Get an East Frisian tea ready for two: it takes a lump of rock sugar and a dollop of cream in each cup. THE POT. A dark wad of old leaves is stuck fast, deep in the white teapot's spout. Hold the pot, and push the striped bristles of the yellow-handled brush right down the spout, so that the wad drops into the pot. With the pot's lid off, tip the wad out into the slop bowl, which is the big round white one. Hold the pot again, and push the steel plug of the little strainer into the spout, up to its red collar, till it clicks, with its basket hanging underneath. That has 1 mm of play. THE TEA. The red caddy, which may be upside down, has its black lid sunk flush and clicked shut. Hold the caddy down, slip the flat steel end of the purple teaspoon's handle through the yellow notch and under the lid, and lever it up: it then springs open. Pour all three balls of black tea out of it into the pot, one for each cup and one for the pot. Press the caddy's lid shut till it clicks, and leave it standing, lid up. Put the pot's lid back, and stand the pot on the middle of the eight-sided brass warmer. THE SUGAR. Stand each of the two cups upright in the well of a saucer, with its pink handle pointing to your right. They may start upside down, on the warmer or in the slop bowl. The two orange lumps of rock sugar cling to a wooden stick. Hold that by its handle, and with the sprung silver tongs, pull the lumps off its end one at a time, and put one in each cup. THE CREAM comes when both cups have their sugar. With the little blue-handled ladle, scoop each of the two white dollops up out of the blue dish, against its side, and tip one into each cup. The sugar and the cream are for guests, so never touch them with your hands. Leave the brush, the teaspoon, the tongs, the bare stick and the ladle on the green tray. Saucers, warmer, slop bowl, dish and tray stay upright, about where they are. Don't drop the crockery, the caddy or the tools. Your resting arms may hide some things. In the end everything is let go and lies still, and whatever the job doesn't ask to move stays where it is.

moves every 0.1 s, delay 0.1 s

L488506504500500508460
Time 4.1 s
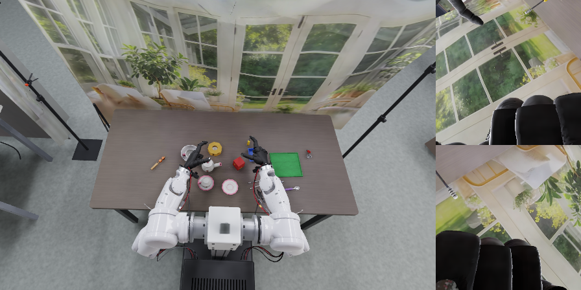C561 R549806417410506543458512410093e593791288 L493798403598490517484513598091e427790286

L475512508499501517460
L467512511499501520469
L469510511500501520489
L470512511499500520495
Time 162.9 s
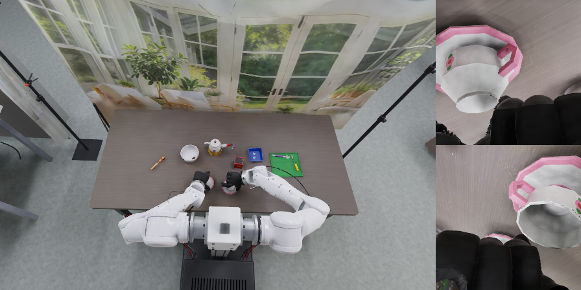C561 R527843379494599484594500465074e614770317 L485846380520598503484500599075e412780299

R499504498 L502504500
R499502498500500500460 L503502500500501500460
R499501497500500500460 L505499501500501500460
R499501497500499500460 L504499501500500500460
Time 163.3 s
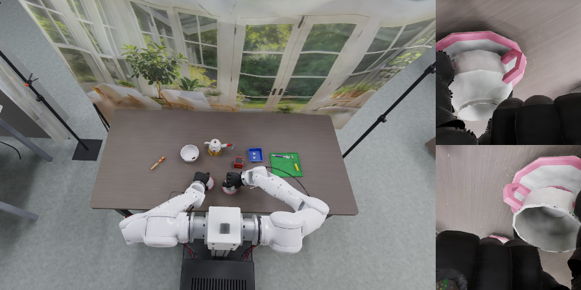C561 R527844378494599484593500465055e614770317 L485847380520598503484500599056e413781299

R500501498500499500460 L503499501500500500460
R500500499500500500460 L501499501500500500460
hold
hold
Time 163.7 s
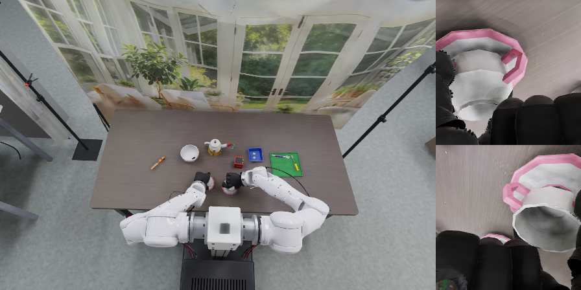C561 R526844378494599484594500465055e614770316 L486847380520598503484500599056e413781300

hold
R501496500500502500490 L502492500
R501491500500503500490 L502485500
R501493500500509500490 L502481502
R502497500500514501490 L500483502
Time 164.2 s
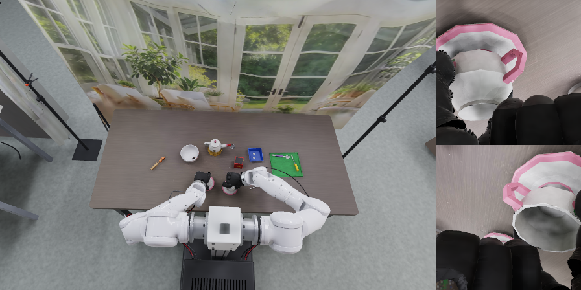C561 R527842378493599485591500458055e615770315 L487843379520598502484501599056e413781300

R501500497500511501490 L500487502
R502500497500512500490 L500493502
R502499498500517500490 L500497502
R501499496500518501490 L499498502
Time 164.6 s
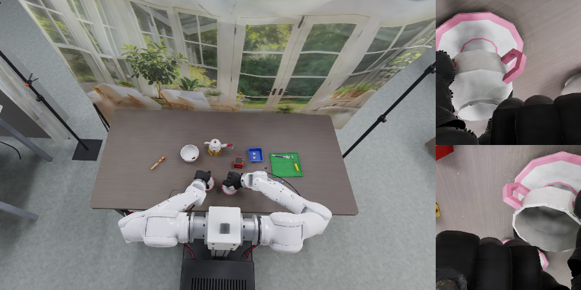C561 R528842378490599487582500443055e616771310 L487841379520598502484501599056e412780301

R500500495500518501490 L499498502
R501500496500518501490 L499498502
R499499495500518501490
R499499495500518501490
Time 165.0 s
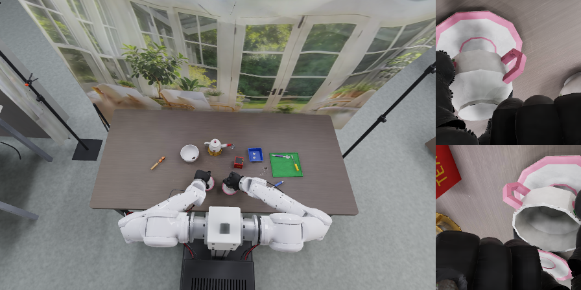C561 R530842377487599491563501422055e615774305 L487840380520598503484501599056e412780301

R498499495500518501490
R498499496500518501490
R497499496500518501490
R497499496500518501490
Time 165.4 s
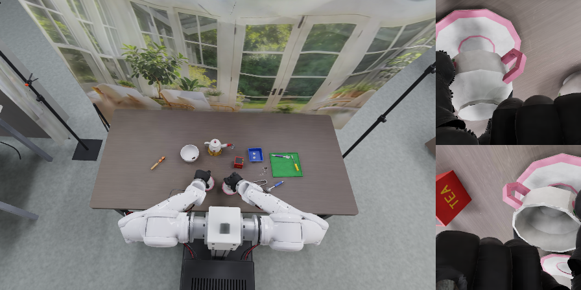C561 R530841376484599496536502407055e611779300 L487840380520598503484500599056e412780301

R497499495500518502490
R497499495500518502490
R497499496500518501490
R496499496500518501490
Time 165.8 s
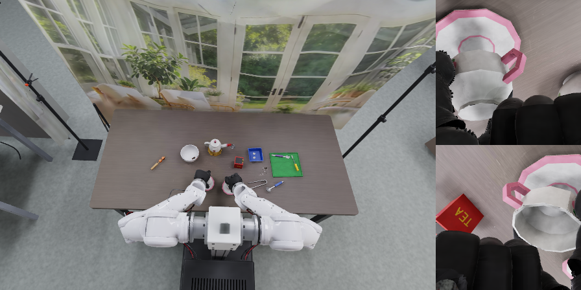C561 R531841375483599500513503401055e606783297 L487840380520598503484500599056e412780301

R496500496500518501490
R496501496499510501490
R495501498
hold
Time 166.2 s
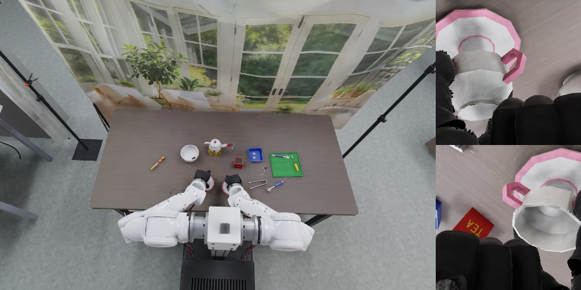C561 R530841374482598504494503400055e600788295 L487840380520598503484500599056e412780301

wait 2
R499502500 L504496502498498493490
R499503499 L507491505495497485490
R499505500 L507488507495496483490
R499507499 L506487508495495483490
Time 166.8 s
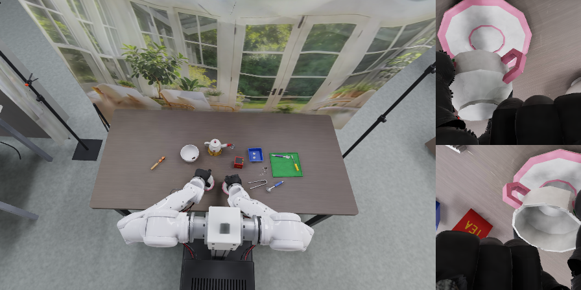C561 R530842374482598503494502400055e600788295 L489838381534594499482508598056e411780299

R499507499 L508488506494495483490
R499505499 L508488507495495483490
R499503499 L508489507495495483490
R499502499 L506490507494495483490
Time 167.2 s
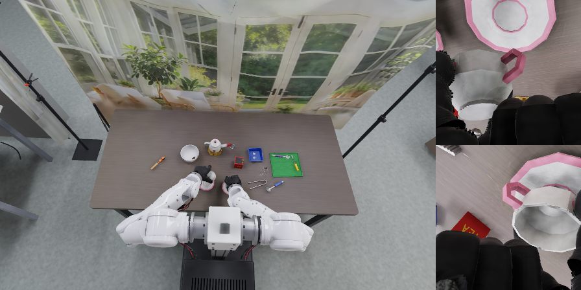C561 R530844374483598503494502400055e599788295 L493832384556582494480521596056e412780297

R499501499500500500524 L506490507494495483490
R499501500500500500524 L507490507494495483490
R499491500500500500519 L507490507494495483490
R499482500 L507490507494495483490
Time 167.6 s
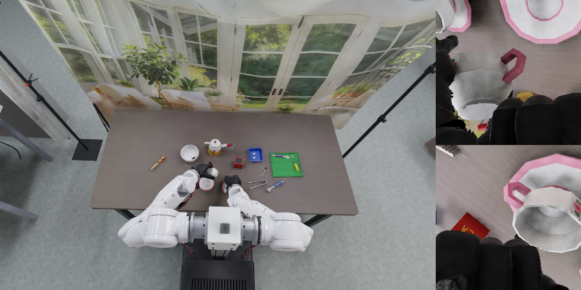C561 R530844374483598503494502400073e599788295 L496827386576565491481534592056e414782294

R499474506501499505500 L507490507494495483490
R500473511502498510500 L507491507494495483490
R502471517503497514500 L507491507494495483490
R502471518502496516500 L507491507494495483490
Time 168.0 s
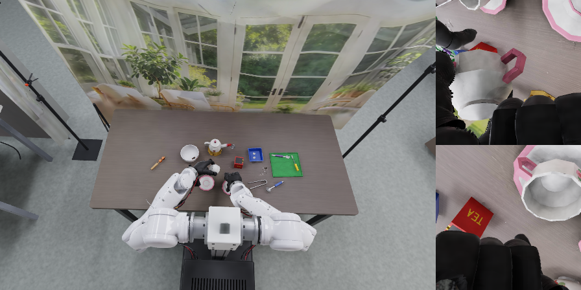C561 R528835376472596503496502400074e603786295 L500822389590543492486547587056e418785292

R504470520502497517500 L507491507494495483490
R504470520502497517500 L507491506494495483490
R503471520502496517500 L507491506494495483490
R503471521502496517500 L508491506493495482490
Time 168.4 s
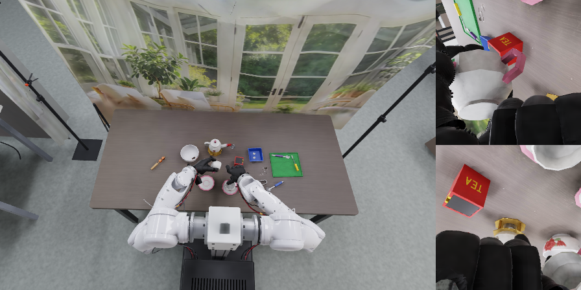C561 R527821384445583501503503400074e609782294 L504817392599516496494557582056e425789290

R504472521502497517500 L508492506493495482490
R505473521502498516500 L508492506494495483490
R504473520502497516500 L508492505493496483490
R503472520502497517500 L508491505493496483490
